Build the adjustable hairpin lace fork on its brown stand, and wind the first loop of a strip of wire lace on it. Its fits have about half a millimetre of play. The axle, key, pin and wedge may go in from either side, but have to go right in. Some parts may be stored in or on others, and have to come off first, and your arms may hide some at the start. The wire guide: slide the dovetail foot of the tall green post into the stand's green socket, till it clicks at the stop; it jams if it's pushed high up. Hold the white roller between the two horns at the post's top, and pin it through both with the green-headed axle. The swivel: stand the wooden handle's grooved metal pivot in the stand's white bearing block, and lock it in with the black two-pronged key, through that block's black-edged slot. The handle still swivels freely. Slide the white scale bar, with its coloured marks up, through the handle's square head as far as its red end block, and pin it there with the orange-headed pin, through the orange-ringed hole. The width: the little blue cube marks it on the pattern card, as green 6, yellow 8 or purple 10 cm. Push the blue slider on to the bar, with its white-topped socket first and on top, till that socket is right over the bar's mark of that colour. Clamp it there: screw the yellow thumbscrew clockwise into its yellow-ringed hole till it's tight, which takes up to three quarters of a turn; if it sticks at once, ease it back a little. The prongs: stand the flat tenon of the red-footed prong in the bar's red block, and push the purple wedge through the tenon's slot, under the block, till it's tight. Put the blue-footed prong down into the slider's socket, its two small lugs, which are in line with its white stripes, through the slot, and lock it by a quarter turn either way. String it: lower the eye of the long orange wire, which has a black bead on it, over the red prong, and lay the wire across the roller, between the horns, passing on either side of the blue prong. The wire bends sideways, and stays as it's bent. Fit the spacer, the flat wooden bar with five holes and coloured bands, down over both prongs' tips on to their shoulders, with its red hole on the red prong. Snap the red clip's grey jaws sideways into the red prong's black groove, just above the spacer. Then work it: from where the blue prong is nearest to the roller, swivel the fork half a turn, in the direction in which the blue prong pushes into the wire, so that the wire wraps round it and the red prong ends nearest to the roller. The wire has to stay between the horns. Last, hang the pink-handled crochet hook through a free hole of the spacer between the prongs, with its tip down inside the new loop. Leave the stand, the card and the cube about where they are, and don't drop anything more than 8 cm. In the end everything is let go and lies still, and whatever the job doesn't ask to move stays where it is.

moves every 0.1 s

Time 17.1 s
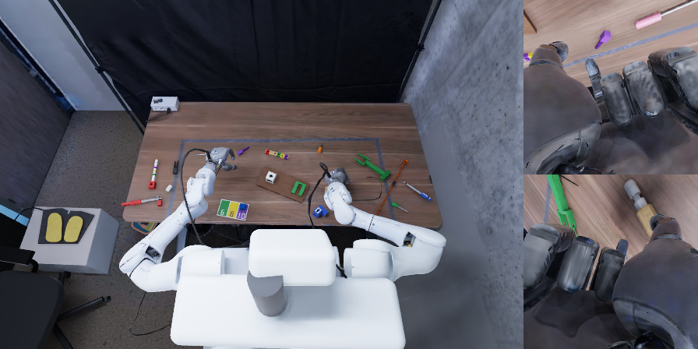C561 R583816405548588498485506401039e628741315 L463792428523596516470492595027e396746303

R499519499
R500517499
R500514500
R500512499
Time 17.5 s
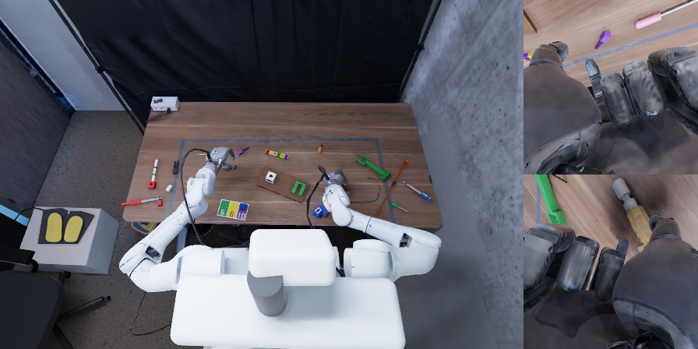C561 R583822406548588498485506401038e626744315 L463792428523596516470492595027e396746303

R500509499
R500508499
R499509500
R499509499
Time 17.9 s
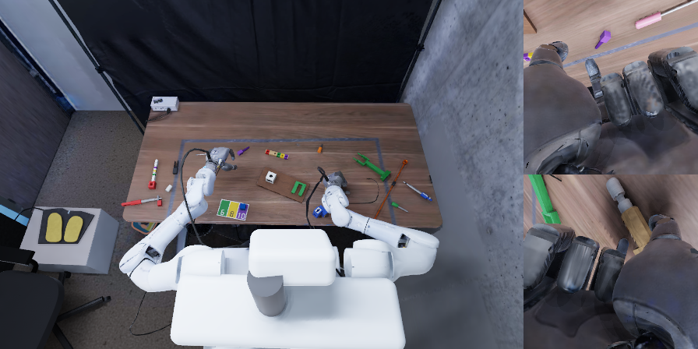C561 R582825406548588498485506401037e625745315 L463792428523596516470492595027e396746303

R500508499
R500505499499500500492
R500504499499500500492
R500502499500500500469
